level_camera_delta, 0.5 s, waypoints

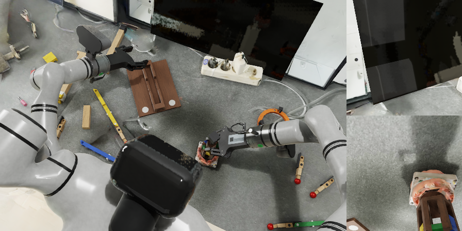R 109 897 275, -70 71 9, -13 0 -99, 26. L -118 877 564, 58 58 56, 70 -1 -72, 66. Camera 1013, 0 93 38, 100 0 0

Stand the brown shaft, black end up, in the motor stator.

R499514499500500500474
